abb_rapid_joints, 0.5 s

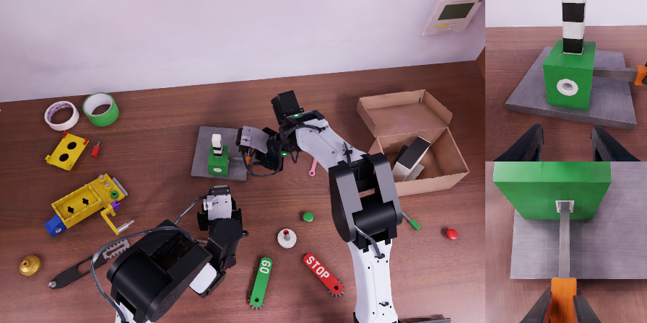R joints 12 130 97 -41 -32 -61, 460 -53 48, 12 57 -81, 98 -21 0, 14. L joints -46 120 32 69 -43 -12, 371 44 61, 97 0 -23, 0 -100 -1, 33. Camera -1 1 919, 47 -3 -88, -9 -100 -2
T_ROB_R: MoveAbsJ [12.1,129.9,97.4,-40.7,-32.0,-60.8], vmax, fine, tool0;
T_ROB_R: g_MoveTo 13.7;
T_ROB_L: MoveAbsJ [-45.7,119.9,32.3,69.2,-43.4,-11.9], vmax, fine, tool0;
T_ROB_L: g_MoveTo 33.0;

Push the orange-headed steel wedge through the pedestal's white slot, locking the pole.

T_ROB_R: MoveAbsJ [15.2,133.4,102.2,-40.3,-32.4,-57.3], vmax, fine, tool0;
T_ROB_R: g_MoveTo 0.0;
T_ROB_L: g_MoveTo 33.8;
